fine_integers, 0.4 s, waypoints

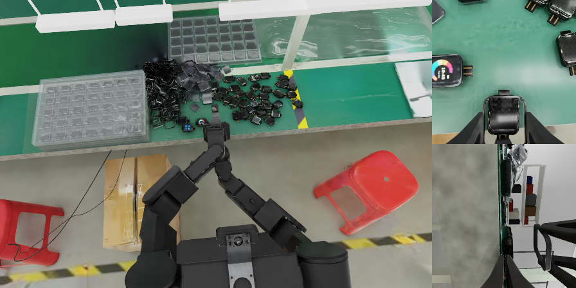R 532 6 3, 100 8 0, 0 -1 100, 2. L 565 6 51, 57 -7 -82, -5 -100 5, 35. Camera 36 41 1165, 38 -2 -92, -9 -100 -2
53161,590,305,11815,12579,12769,196,56495,556,5145,29384,-549,9166,3501

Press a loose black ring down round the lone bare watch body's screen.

53161,590,305,11815,12579,12769,0,56302,910,4312,29497,-753,9848,3142
